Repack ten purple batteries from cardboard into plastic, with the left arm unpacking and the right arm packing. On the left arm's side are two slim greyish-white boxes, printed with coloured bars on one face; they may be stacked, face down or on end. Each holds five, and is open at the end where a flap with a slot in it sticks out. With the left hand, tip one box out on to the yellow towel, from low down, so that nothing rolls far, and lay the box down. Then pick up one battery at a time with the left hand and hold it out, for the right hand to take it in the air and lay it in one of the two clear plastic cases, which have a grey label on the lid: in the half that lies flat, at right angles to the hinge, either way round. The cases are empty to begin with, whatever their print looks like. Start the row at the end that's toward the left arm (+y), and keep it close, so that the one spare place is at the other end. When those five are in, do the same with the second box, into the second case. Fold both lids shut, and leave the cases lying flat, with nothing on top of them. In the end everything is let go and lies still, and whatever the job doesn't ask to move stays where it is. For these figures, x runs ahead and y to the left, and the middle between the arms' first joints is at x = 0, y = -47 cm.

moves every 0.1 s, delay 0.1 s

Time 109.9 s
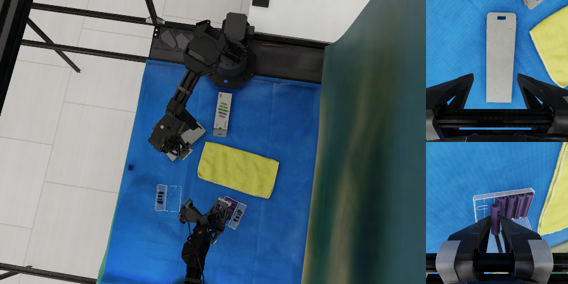C579 R510820245534592521534468589012 L469808315522595521568500427065

R500509500 L508537500
R498508500 L506531503
R497507500 L505525503
R496505500 L503515502
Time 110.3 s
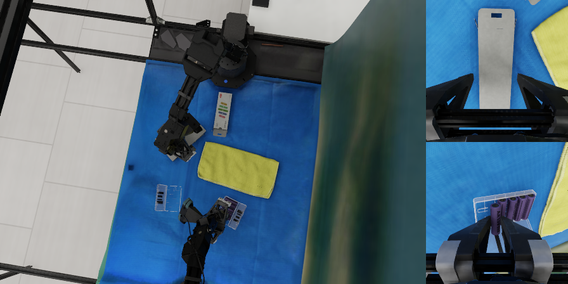C579 R510821245534592521534467588012 L471818315522595521568500427065

R496505501 L502509501
R496504500 L501505500
R495503501 L501505500
R496503501 L501505500
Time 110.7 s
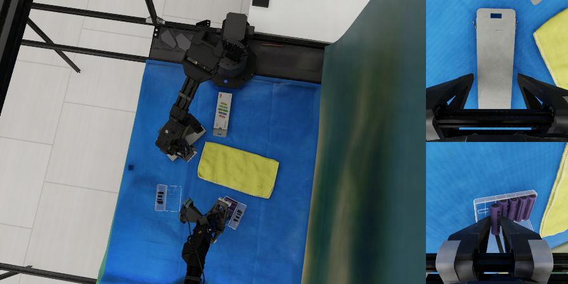C579 R510822245534592521535467588012 L471820315522595521568500426065

R496503500 L501503500
R497503501
R497503500
R498501501
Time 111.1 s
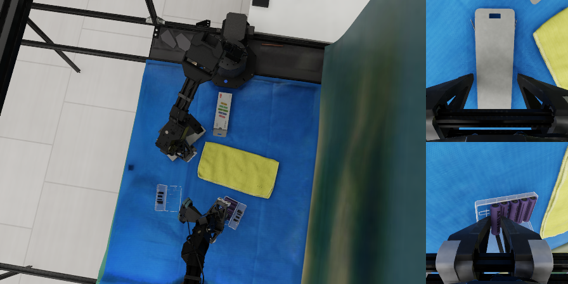C579 R510822245534592520534468588012 L471821315523595521567500426065

R499500501
hold
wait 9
R500499501500501500519 L500500500500500500480
R500499501500501500519 L500500500500500500480
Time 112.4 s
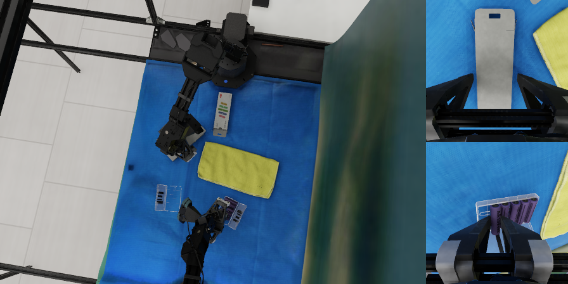C579 R509822245534592520534468588018 L472821315523595521567500426057

R501499501500500500511 L499500500500500500488
R501499502 L500500501500500500492
L500500500500500500492
L500500500500500500492
R500497500
R500496498
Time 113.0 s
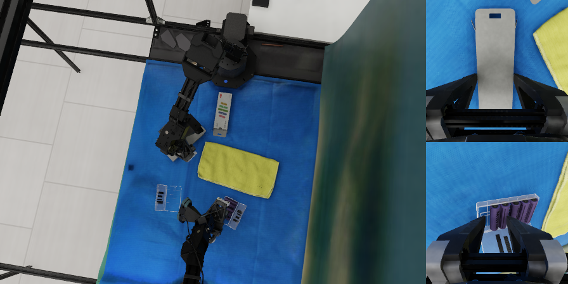C579 R509823245534592520534468588030 L472821315523595521567500426053

R500483499 L500490500
R501470500 L500479500
R499458501503505502500 L504471499500508500490
R497453502505510505500 L507465496498515502490
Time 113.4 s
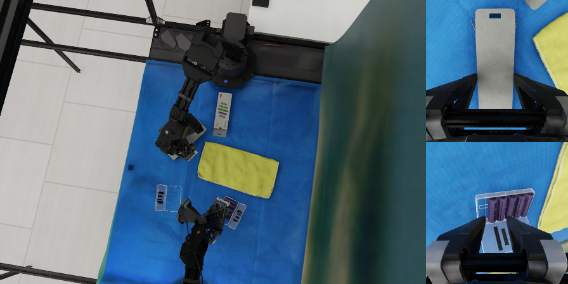C579 R509817245533592519534469589030 L473819316524594523566501425053

R493460502508517510500 L513473495497526503490
R491471500511523513500 L519483496497534502490
R490478500512526515500 L525492497498538502490
R489480501513527516500 L526494498498539502490
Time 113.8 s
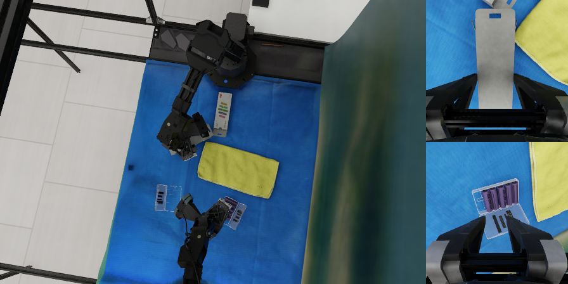C579 R505805245527594522555467576030 L478813316528595514536503407053

R489480501513528516500 L526495498498538502490
R488481502513528516500 L525495497497538502490
R489482501513528516500 L525496498497539502490
R489482500513527516500 L525496498498539501490
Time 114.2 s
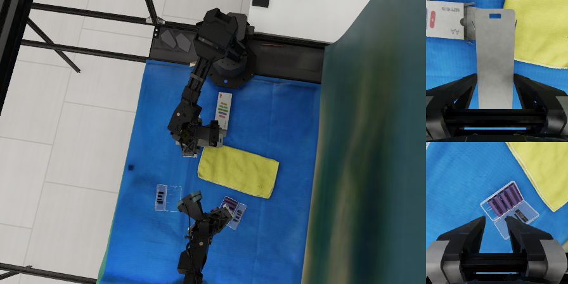C579 R501799246517594529583470547030 L487812316527596500486504401053

R489483499513527516500 L525496497498539501490
R488485498512527517500 L525496497498539501490
R488486498512527517500 L525496497498539502490
R489486499512527516500 L525497498498539502490
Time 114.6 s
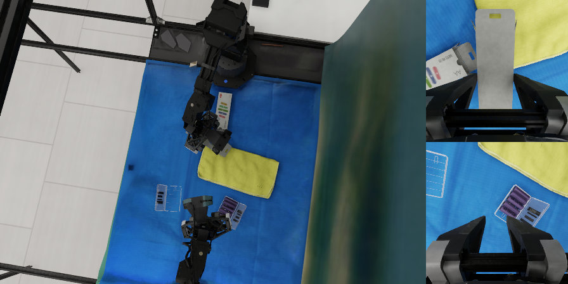C579 R496792247510592539598484512030 L497812317521597488438504421053

R492487501511527517500 L524497498498538502490
R493487503511525518500 L523497498499537502490
R496487506510524519500 L522497498499537502490
R500487507510525519500 L523498498499537502490
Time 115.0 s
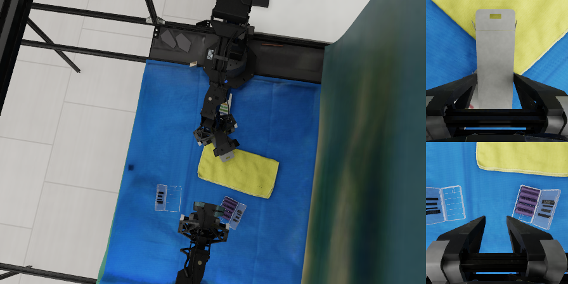C579 R493787248506587549597506478030 L506812317510598481407502463053

R503487508509526520500 L521497497499534502490
R503486510509526520500 L520497497499530503490
R504485511510525520500 L512498491502521502490
R503483512511525519500 L507499485505513501490
